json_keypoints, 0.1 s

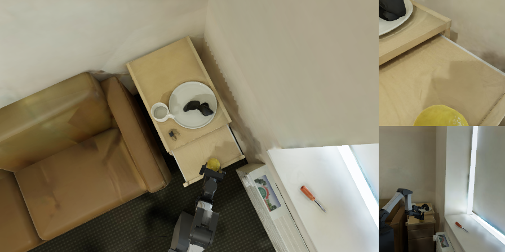R 481 59 -1, 88 11 -47, 13 -99 0, 74. Camera 465 198 1503, 11 5 -99, 42 -91 0
{"arm": {"points": [375.9, 45.5, 54.9, 475.2, 105.3, -1.4, 487.1, 12.1, -1.1]}}

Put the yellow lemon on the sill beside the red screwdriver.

{"arm": {"points": [384.7, 48.1, 50.0, 484.6, 107.6, -5.4, 496.2, 14.4, -5.1]}}
